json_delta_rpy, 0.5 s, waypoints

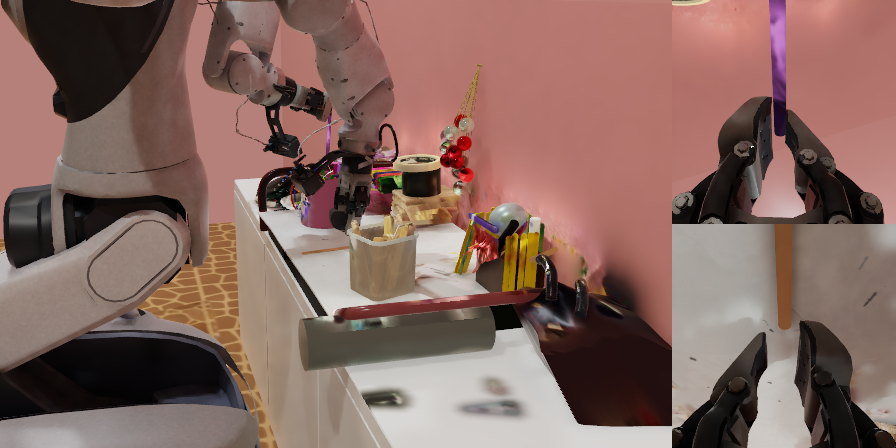R 382 46 37, -14 -2 -99, -17 99 0, 20. L 387 249 234, 81 46 -37, -50 87 0, 8. Camera 49 -1295 466, 22 93 -29, 97 -23 0

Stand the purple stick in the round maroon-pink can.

{"right": {"position": {"x": -2.6, "y": 1.3, "z": -18.5}, "rotation": {"roll": 0.0, "pitch": 0.1, "yaw": 0.0}, "grip": 0.17}, "left": {"position": {"x": 2.0, "y": 0.6, "z": -43.5}, "rotation": {"roll": 0.0, "pitch": 0.0, "yaw": -0.1}, "grip": 0.03}}
